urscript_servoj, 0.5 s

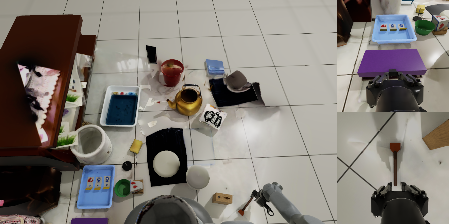R joints -64 18 -17 71 -52 25 -23, 194 -576 45, 0 0 -100, 73 68 0, 24. L joints 124 -63 -48 -69 -32 -25 27, -11 516 70, 65 -1 -76, -2 -100 0, 24. Camera 66 -1 1542, 48 -2 -88, -4 -100 0
servoj([-1.1156, 0.3085, -0.3040, 1.2478, -0.8994, 0.4330, -0.3992]) # right
rq_move(191) # right
servoj([2.1591, -1.1069, -0.8335, -1.2064, -0.5671, -0.4325, 0.4740]) # left
rq_move(192) # left

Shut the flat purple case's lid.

servoj([2.1178, -1.1099, -0.8149, -1.1467, -0.5571, -0.4519, 0.4797]) # left
rq_move(200) # left
